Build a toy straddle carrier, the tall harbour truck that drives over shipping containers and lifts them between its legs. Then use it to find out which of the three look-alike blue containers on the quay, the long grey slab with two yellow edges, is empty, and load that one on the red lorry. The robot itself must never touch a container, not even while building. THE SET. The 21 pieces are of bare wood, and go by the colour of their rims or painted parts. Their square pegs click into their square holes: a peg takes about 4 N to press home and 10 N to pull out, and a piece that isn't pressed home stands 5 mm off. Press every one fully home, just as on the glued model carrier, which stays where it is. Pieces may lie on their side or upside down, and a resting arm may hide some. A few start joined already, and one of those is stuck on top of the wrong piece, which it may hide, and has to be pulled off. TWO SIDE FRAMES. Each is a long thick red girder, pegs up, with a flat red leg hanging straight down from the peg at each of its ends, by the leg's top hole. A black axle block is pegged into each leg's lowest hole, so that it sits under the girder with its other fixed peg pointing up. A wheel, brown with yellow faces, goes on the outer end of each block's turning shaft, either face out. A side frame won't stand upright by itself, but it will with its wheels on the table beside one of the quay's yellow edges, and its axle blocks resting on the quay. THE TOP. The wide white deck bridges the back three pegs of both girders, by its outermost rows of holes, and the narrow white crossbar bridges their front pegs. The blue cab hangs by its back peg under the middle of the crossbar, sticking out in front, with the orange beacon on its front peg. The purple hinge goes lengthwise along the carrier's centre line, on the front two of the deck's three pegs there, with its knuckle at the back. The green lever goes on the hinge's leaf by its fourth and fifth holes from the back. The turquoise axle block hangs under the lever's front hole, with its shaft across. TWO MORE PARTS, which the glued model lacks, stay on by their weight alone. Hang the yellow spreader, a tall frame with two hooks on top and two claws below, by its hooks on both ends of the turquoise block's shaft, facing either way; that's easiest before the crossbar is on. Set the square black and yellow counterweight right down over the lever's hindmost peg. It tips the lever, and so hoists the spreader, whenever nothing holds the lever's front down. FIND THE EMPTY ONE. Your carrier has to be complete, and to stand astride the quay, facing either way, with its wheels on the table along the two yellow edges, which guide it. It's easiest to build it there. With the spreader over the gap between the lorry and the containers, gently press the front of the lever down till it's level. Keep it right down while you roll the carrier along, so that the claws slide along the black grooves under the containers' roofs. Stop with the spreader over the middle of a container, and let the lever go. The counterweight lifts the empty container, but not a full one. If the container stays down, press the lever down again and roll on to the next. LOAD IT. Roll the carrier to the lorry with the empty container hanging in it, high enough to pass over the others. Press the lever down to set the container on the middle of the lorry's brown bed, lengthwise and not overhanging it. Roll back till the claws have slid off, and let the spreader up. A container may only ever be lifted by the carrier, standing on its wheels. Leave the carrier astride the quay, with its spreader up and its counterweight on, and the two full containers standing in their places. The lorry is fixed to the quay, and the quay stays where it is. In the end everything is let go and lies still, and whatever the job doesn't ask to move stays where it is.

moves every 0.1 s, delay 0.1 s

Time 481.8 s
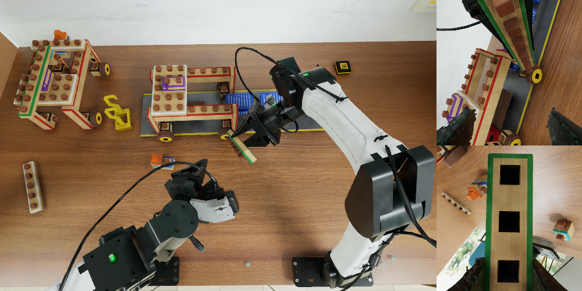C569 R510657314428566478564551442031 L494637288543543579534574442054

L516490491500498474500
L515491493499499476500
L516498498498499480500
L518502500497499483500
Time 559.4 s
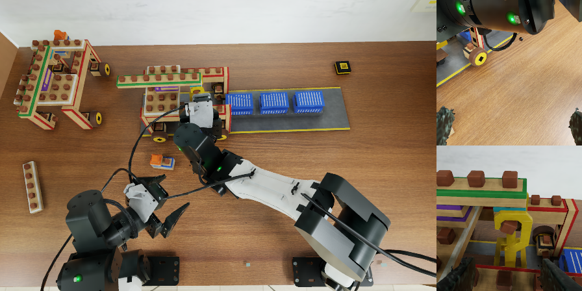C569 R485652338486528595599505513048 L473651280565545561570496428085

R504490498 L476519519480479508500
R503488499 L478520521481479509500
R503488499 L478520524484479510500
R502488499 L476518528486478510500
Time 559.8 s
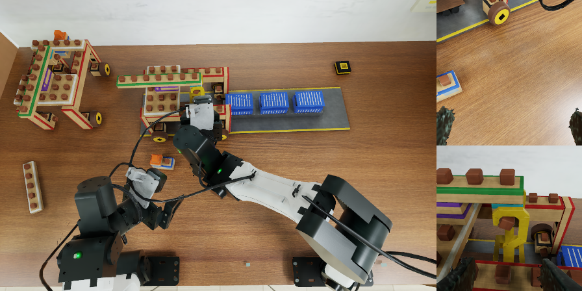C569 R485652337488528595599505512048 L467660284551565556582485444085

R502488499 L475520531487476512500
R501488499 L475521533488475513500
R501490499 L475521533490475514500
R501495500 L475520533492475515500
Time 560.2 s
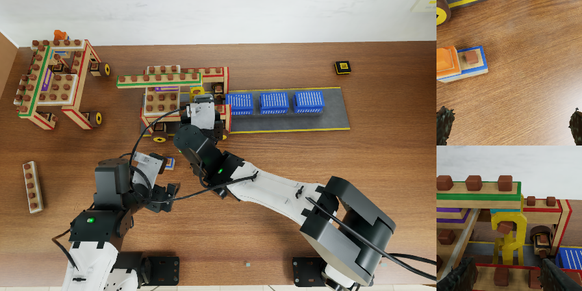C569 R486650337488527595599506511048 L462671292532581550592486464085

L478522529495478514500
L480523525496481512500
L486519521499486509500
L491517517501491506500
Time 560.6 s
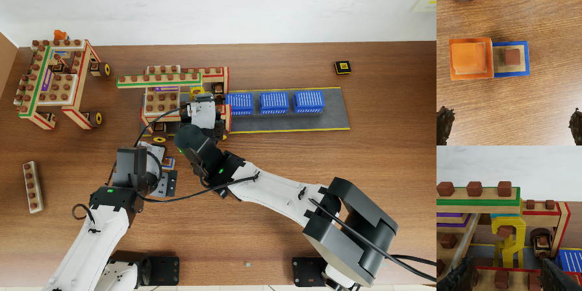C569 R486649337488527596599507511048 L457683299512589544598495482085

L496504515503494503500
L498497511503496502500
L499494508503497501500
L500493508504498501500
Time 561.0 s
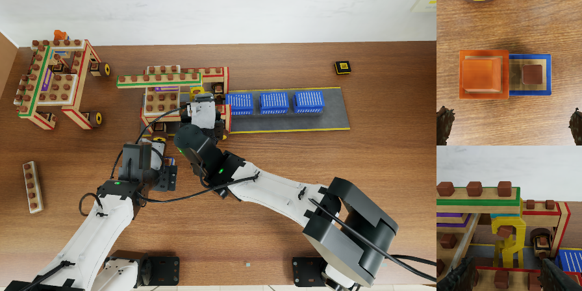C569 R486649337488527596599507511048 L455686302507589545599498487085

L501493508503499501500
L501493508503499501500
L501493507503499501500
L501493507503499501500
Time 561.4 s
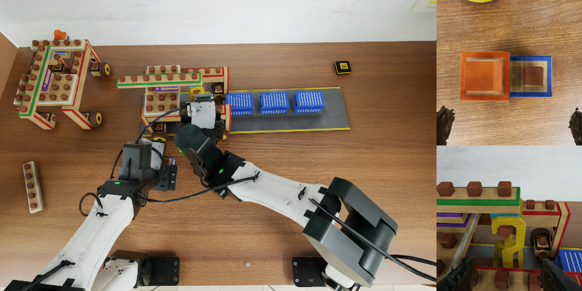C569 R486649337488527596599507511048 L455686302507589545599499487085

L500493507503499500500
L500493507503499500500
L500494506
L500495505
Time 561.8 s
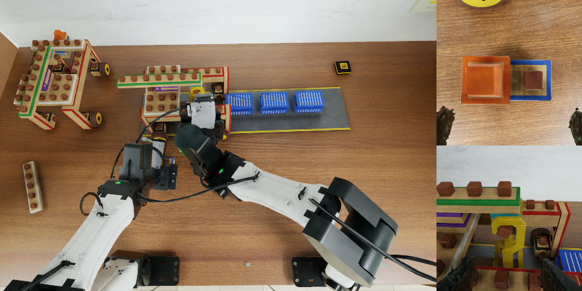C569 R486649337488527596599507511048 L455685303506588546599499488085

L500497502
L501498501
hold
hold
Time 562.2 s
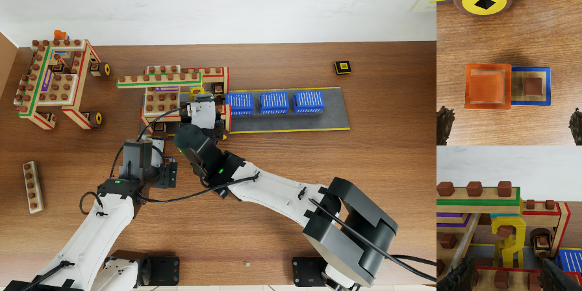C569 R486649337488527596599507511048 L455684304506588547599500488085

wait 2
L500502502500499500500
L500505504500498499500
L500509506
L500514505
L500518504
L500520504
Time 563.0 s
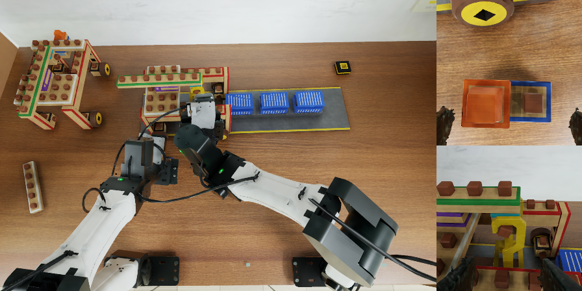C569 R486649337487527595599507511048 L456685308506587550599499489085

L500521503
L500521502497500500500
L500518502
L500517501498500500500
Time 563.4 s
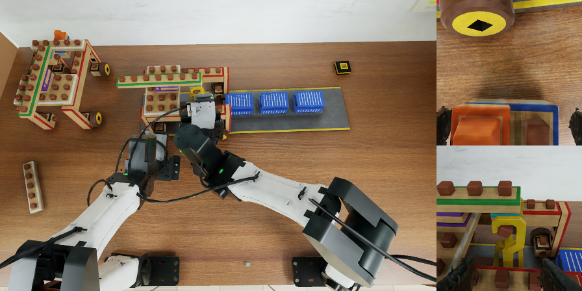C569 R486649337487527595599507511048 L456689311506586550599499489085

L499513498
L499511495
L499509493497500500500
L499509493497500500500
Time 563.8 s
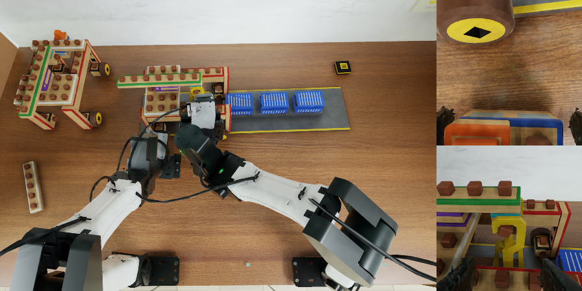C569 R486649337487527595599507511048 L456691313506586551599499489085

L499510493497500500500
L499510493497500500500
L499509493497500500500
L499508493
L499506494
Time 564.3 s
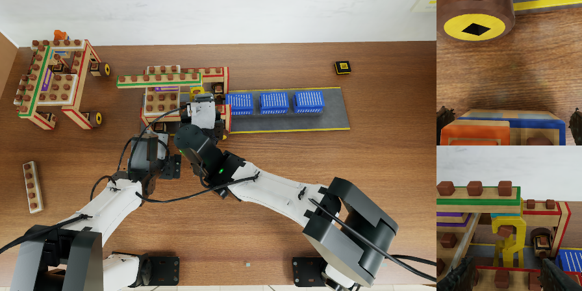C569 R486649337487527595599507511048 L456692313506586550599499489085

L499504496
L500501498
hold
L500500500500500500460
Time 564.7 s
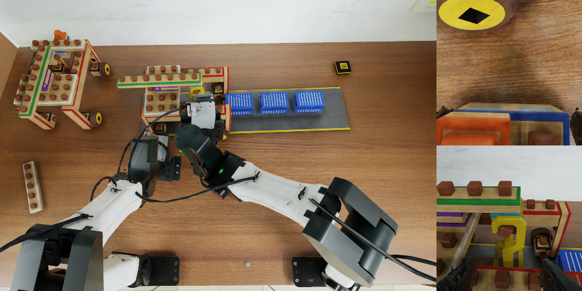C569 R486649337487527595599507511048 L456693311506587549599499489085

L500500500500500501460
L500500500500500500460
L500500500500500500460
L500500500500500500460
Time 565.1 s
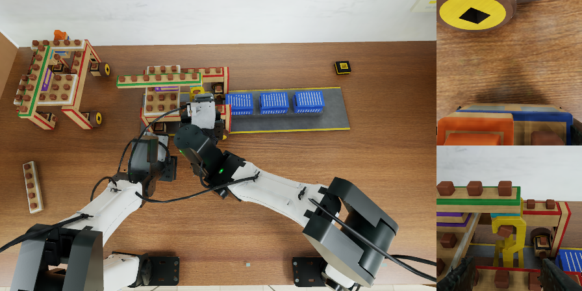C569 R486649337487527595599507511048 L456693311506587549599499490063

L500500500500500500460
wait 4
L497484501501498500490
L495468502501495499490
L488467504500487498490
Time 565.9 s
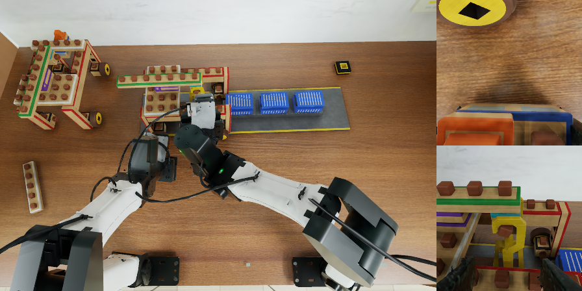C569 R486649337487527595599507511048 L456693308505590544600499490063

L483470512500479496490
L477477514500473496490
L474482511499470496490
L474486509499470497490
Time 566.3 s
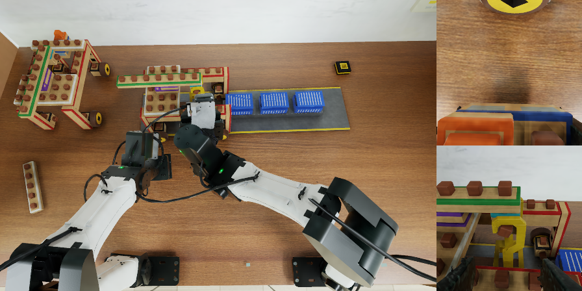C569 R486649337487527595599507511048 L452688308501591540600496508063

L473489507498470498490
L474490507498470499490
L473490508499469499490
L472490509500468500490
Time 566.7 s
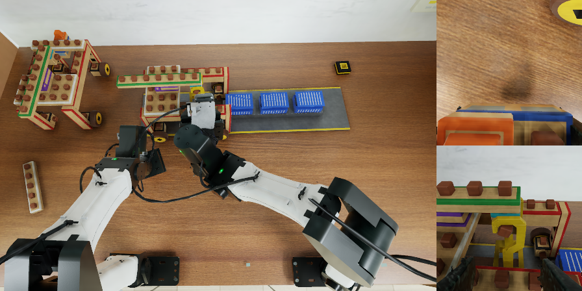C569 R486649337487527595599507511048 L445687307492594533593495536063

L470490508500467500490
L469490507500465501490
L467490507500464502490
L466490507500463503490
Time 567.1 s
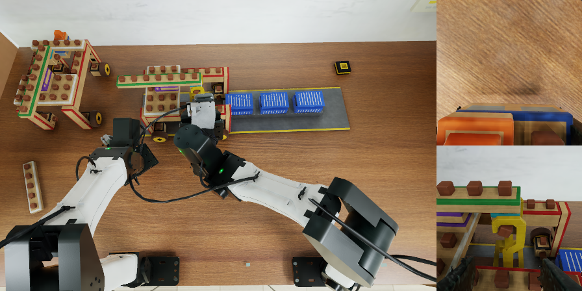C569 R486649337487527595599507511048 L438687307484596523577498563063

L466491506501462504490
L466491506502462505490
L465491505502462505490
L466491505502464506490
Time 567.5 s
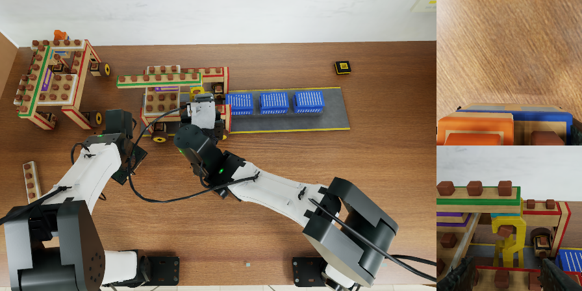C569 R486649337487527595599507511048 L428687307475596510546503589063

L467491505502466507490
L468491504502467508490
L467491504503467509490
L466492504503466510490
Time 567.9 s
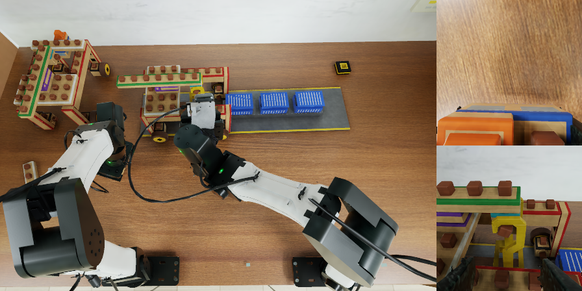C569 R486649337487527595599507511048 L421687306470595500519506598063

L466492502503466511490
L466493502503468512490
L467493502503469512490
L470493503503472512490
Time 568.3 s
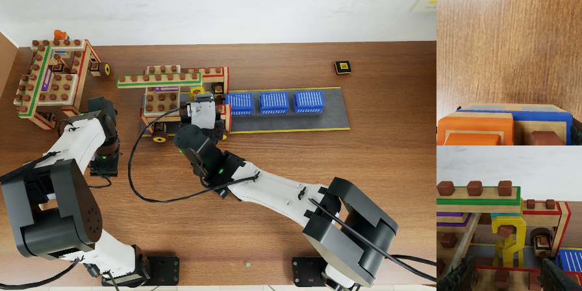C569 R486649337487527595599507511048 L413687306465593488486507599063

L472494503502475511490
L475495502502479511490
L477496502502482510490
L479499501502484510490
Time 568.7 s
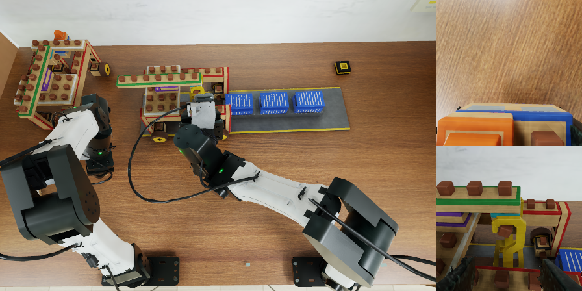C569 R486649337487527595599507511048 L406688306462590479463506593063

L480501502502485509490
L485509498500490507490
L490516496499494505490
L492513496499497504490
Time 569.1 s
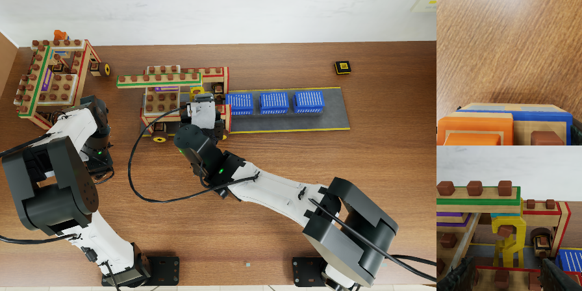C569 R486649337487527595599507511048 L403691305460588475451503587063

L494509493497498503490
L494504495497498503490
L493502499499498503490
L493502499499499503490
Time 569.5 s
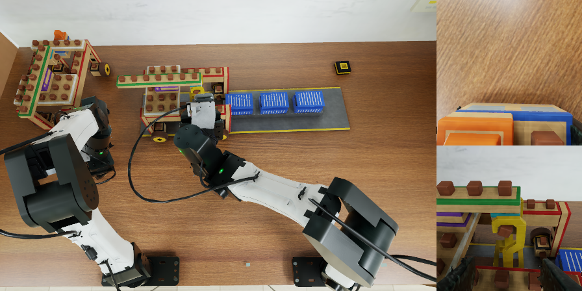C569 R486649337487527595599507511048 L403693306460588475450501587063

L493502499498499503490
L493502498498499503490
L493502498498499503490
L493502498498499503490
L493502498498499503490
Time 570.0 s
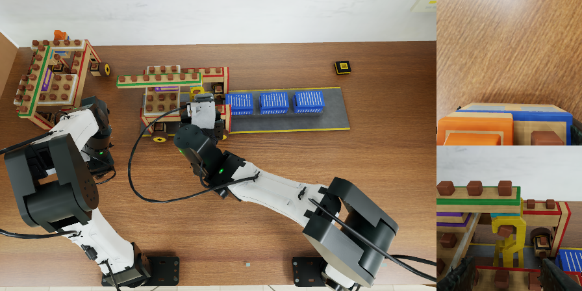C569 R486649337487527595599507511048 L402693306459588475450501587063

L495501498
L496501499
L496501499
L497501500
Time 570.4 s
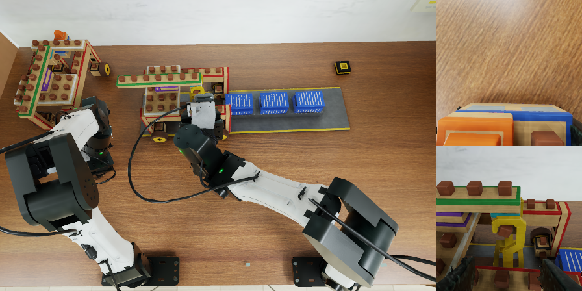C569 R486649337487527595599507511048 L401693306457587475450501587063

L497501500
L498501500
L498501499
L498501500
L498501500
L498501499
L498501499
L498501499
L498501499
L499499499500500500508
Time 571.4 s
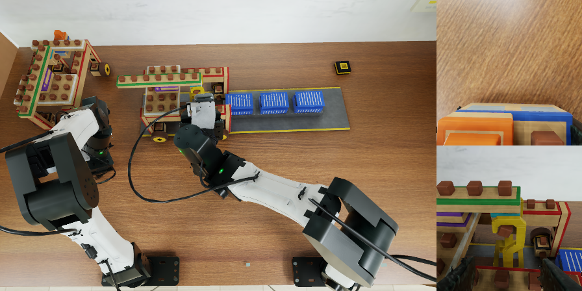C569 R486649337487527595599507511048 L401693306457587474450501586063

L500497500
L500497500500500500523
L499498501501500500523
L500496502501500500512
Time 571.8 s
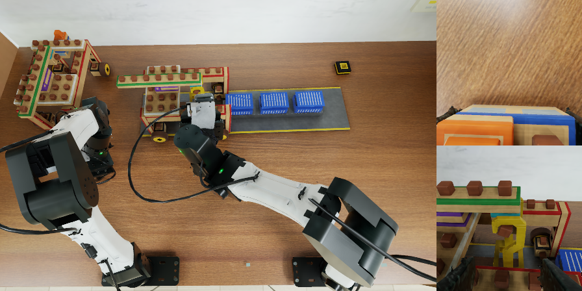C569 R486649337487527595599507511048 L401694305458587473449502586079

L501494504
L501494504
L501493505
L507477513505501501500
L513461521507501502500
L513453520507503499500
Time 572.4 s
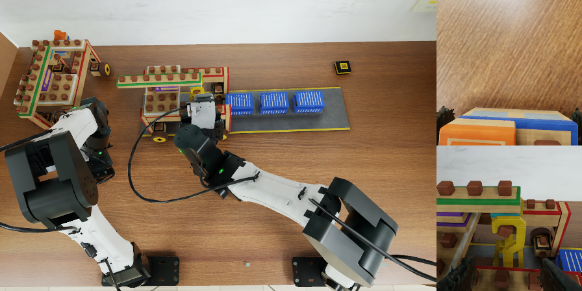C569 R486649337487527595599507511048 L401692305458586471449504586085

L511450517507506496500
L502458507505510491500
L496467501503514486500
L491478492500519483500
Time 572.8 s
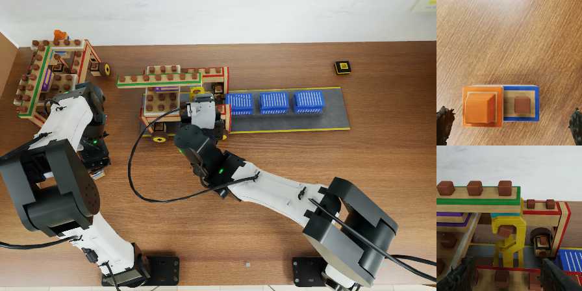C569 R486649337487527595599507511048 L403680309460588476453503588085

L488484487499522481500
L487485487501526480460
L487485488503529480460
L486484488506532482462
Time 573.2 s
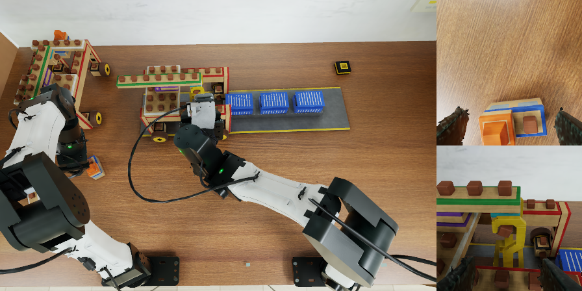C569 R486649337487527595599507511048 L396676304472594480467511594055

L486484488507534483480
L486486488509537486491
L485488487510539487500
L484490486512543491500
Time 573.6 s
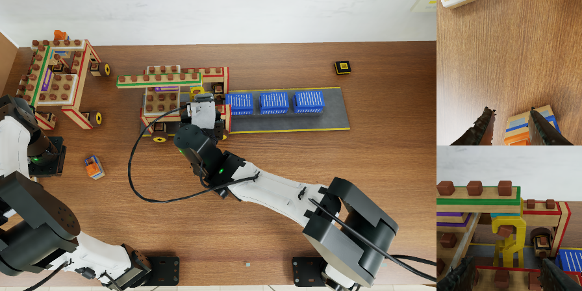C569 R486649337487527595599507511048 L387672299483598492494507600026

L482492486514546494500
L482494485515550499500
L481496486515552503500
L484497488514552507500
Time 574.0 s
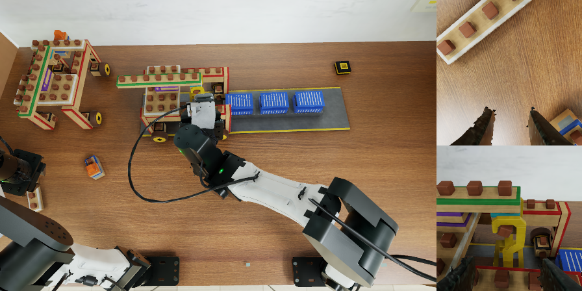C569 R486649337487527595599507511048 L376671292487599510529495595026

L486497490514550510500
L489496493513547512500
L490495495512543514500
L493499498511539514500
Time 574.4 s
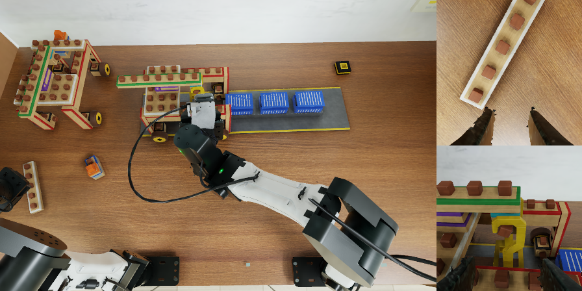C569 R486649337487527595599507511048 L367673285485595526565489575026

L495503500509535513500
L496506503508531512500
L496508505507528512500
L501516511506521507500
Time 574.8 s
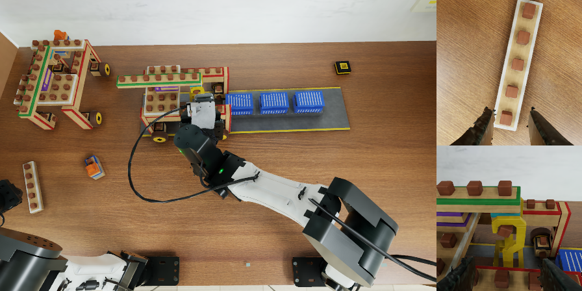C569 R486649337487527595599507511048 L361674283480590538584497553026

L506524516504515502500
L511520514503511498500
L512512510503508497500
L512504510503507498500
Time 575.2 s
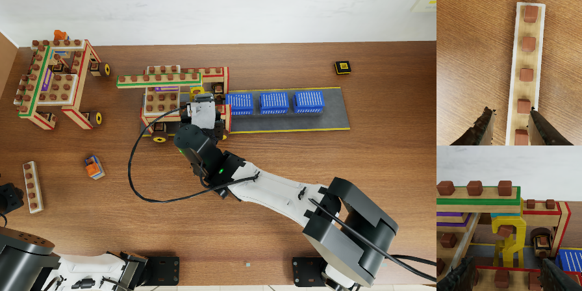C569 R486649337487527595599507511048 L358680284479589541590501544026

L512503509504506498500
L511503509504506498500
L511503509503506498500
L509502508503505499500
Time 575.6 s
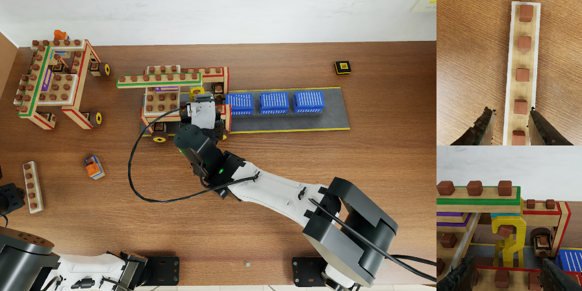C569 R486649337487527595599507511048 L359680284480588542591500543026

L507501506502503499500
L504501503
hold
hold
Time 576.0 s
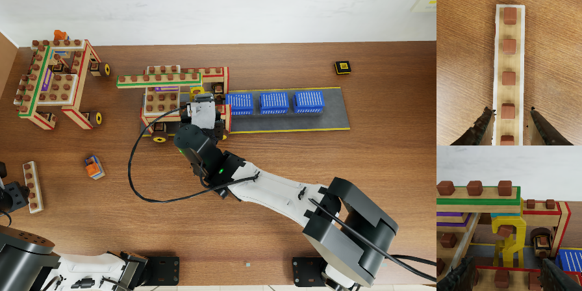C569 R486649337487527595599507511048 L361681286483588545592497539026

hold
L499501501
L498504502
L497504503
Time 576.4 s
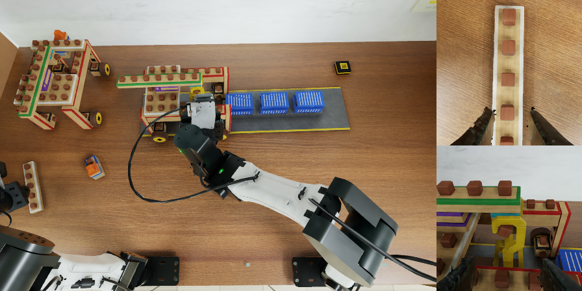C569 R486649337487527595599507511048 L361681286483587545592498539026

L497504503499499500500
L496508504
L495510505
L495515505
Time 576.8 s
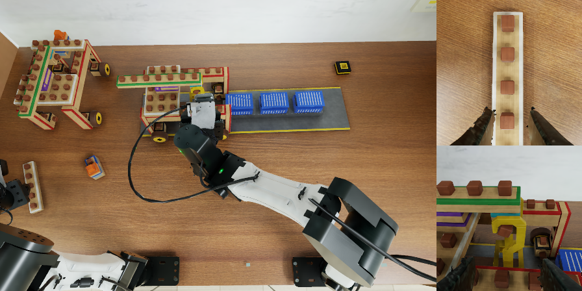C569 R486649337487527595599507511048 L361682288482587546593499538026

L495517505499497499500
L495518505499497499500
L496518504498497498500
L497516503498496498500
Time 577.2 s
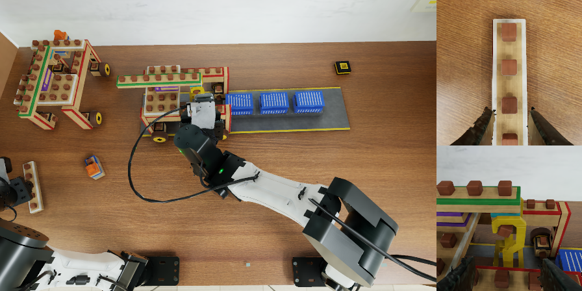C569 R486649337487527595599507511048 L359686291482586547593500537026

L495513503498496499500
L495508501498496500500
L497506498498496499500
L497504497498496499500
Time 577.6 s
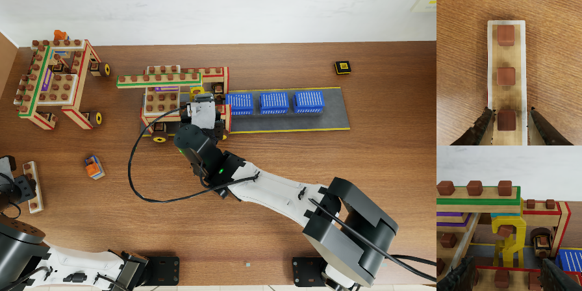C569 R486649337487527595599507511048 L359689293482586547593500537026

L497504496498496499500
L497504496498497499500
L497504496498497499500
L497503497499497500500
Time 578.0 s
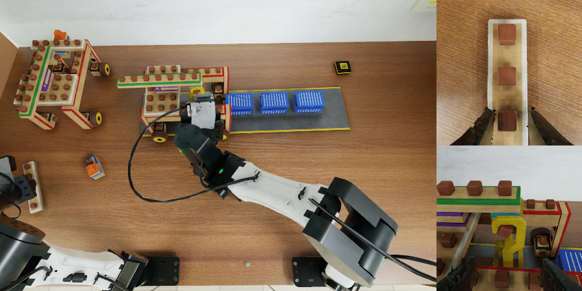C569 R486649337487527595599507511048 L359689293482587546593499537026

L497501498
L498500499
hold
L500500499500500500473
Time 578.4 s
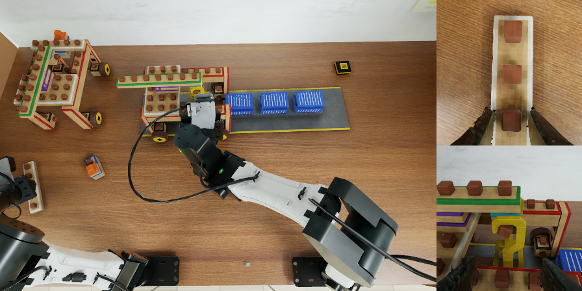C569 R486649337487527595599507511048 L358690292481587545592500539026

L500500499500500500473
L500500500500500500488
L500500500500500500488
L500500500500500500488
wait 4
L498479502501502502490
L495457504501503505490
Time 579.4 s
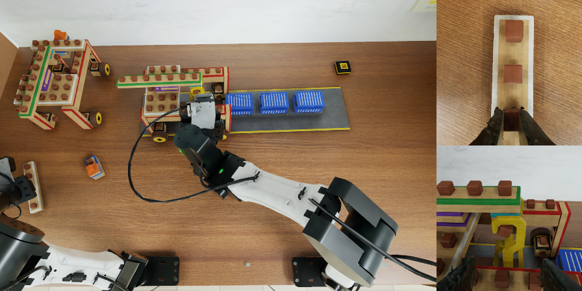C569 R486649337487527595599507511048 L358690292481587545592500540012

L504448509500511505490
L510443514499520508490
L516445521500530510490
L522449524500536510490
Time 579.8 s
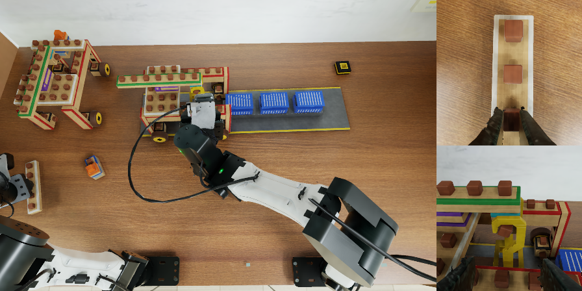C569 R486649337487527595599507511048 L364681292492591541596496528013

L527458526501540509490
L530463527503543508490
L530466527505543507490
L528468526506542507490
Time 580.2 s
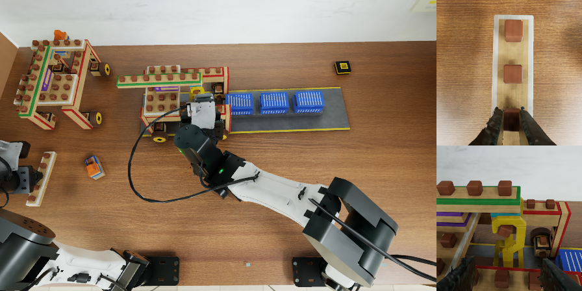C569 R486649337487527595599507511048 L374675297507592538600495495013

L526474524507540506490
L526480523508538504490
L525486522508536503490
L525489521508534502490
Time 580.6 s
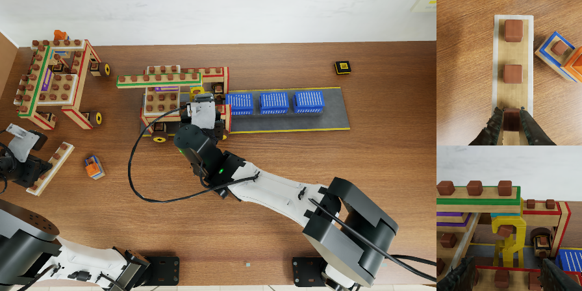C569 R486649337487527595599507511048 L383669302519592535591496459013

L524490520508533501490
L524491520509531501490
L522493519510530501490
L523494518510528500490
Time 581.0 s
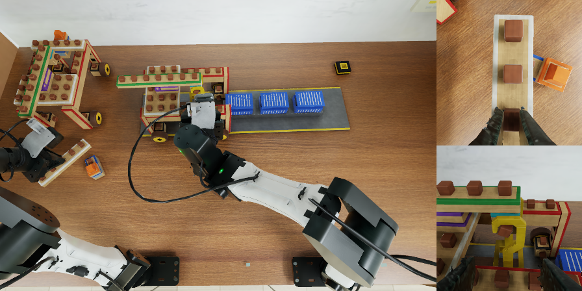C569 R486649337487527595599507511048 L392669305531590529574496433013

L522500515509526498490
L522507512507523497490
L515512510506516498490
L509515508506510499490
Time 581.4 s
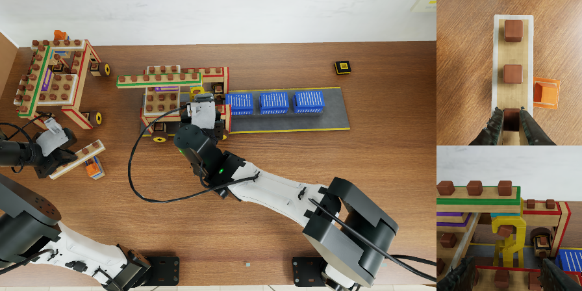C569 R486649337487527595599507511048 L398672308539589524557497418013

L507510504505506498490
L507505502503504497490
L506499503503503497490
L505498503503503498490
